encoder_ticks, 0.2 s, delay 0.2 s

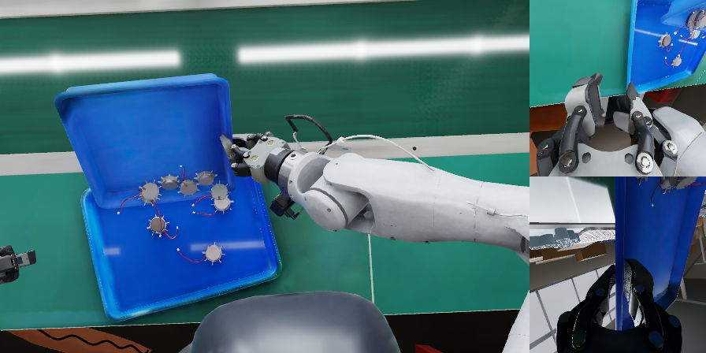R joints 0 -58 -23 -102 -166 -21 -3, 452 60 196, 47 68 -57, -67 69 27, 11. L joints 118 -36 -118 -103 1 1 -72, 276 425 140, 23 -41 -88, 18 -87 45, 28. Camera 191 12 1294, 18 -1 -98, -5 -100 0
2046,1388,1788,891,156,1814,2018,11,3395,1642,708,876,2062,2063,1229,28

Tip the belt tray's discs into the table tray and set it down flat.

2064,1407,1670,785,51,1727,2214,0,3395,1642,708,876,2062,2063,1229,28
